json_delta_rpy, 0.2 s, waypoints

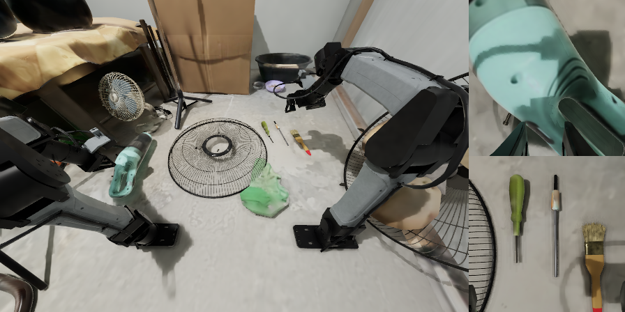R 456 -269 224, 51 11 -86, 22 -98 0, 98. L 232 510 124, 39 -8 -92, -48 -87 -13, 25. Camera -69 -3 548, 62 2 -78, 1 -100 -1

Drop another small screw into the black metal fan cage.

{"right": {"position": {"x": -0.1, "y": 0.1, "z": -0.2}, "rotation": {"roll": -0.3, "pitch": 0.2, "yaw": 0.0}}, "left": {"position": {"x": -3.7, "y": 25.7, "z": 2.3}, "rotation": {"roll": -0.8, "pitch": -1.7, "yaw": -1.7}, "grip": 0.27}}
